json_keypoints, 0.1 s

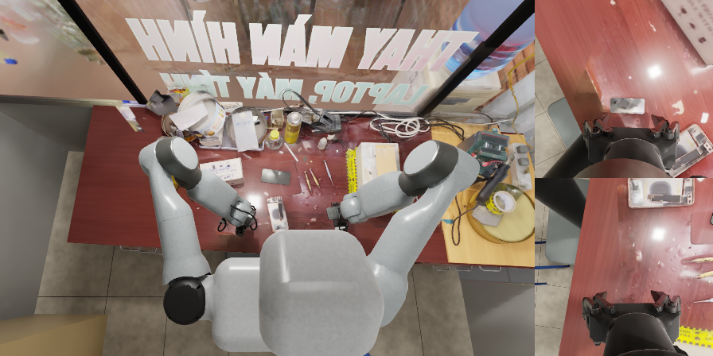R 259 -258 78, 0 1 -100, 98 17 0, 89. L 256 120 33, 0 0 -100, 89 -45 0, 88. Camera 64 28 1342, 29 0 -96, 0 -100 0
{"right": {"points": [259.5, -258.3, 198.0, 205.6, -267.0, 78.1, 312.5, -248.3, 77.9]}, "left": {"points": [255.5, 119.6, 152.8, 303.6, 95.2, 32.9, 207.7, 143.9, 32.8]}}

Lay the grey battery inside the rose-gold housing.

{"right": {"points": [259.5, -258.4, 197.9, 205.4, -267.1, 78.1, 312.7, -248.4, 77.8]}, "left": {"points": [251.3, 123.6, 154.0, 299.5, 98.1, 34.0, 203.2, 149.4, 34.0]}}
